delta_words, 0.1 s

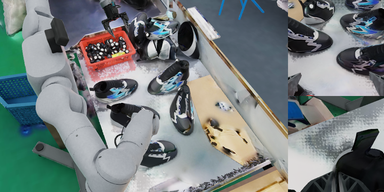R -42 1049 436, -18 98 -8, -3 8 100, 5. L -125 904 1074, 41 67 -62, -83 0 -56, 83. Camera 1146, 0 81 59, 100 0 0

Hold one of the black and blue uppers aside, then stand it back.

R right 1 up 12 tipaway 0 close 5 L right 0
